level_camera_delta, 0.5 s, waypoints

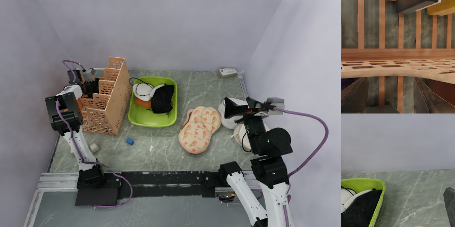R 264 527 384, -15 -20 97, 96 20 19, 90. L -372 893 679, 36 65 67, 91 -40 -10, 39. Camera 957, 3 85 52, 100 -4 0

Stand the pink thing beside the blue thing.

R500500500500500500501 L470479502503502504540
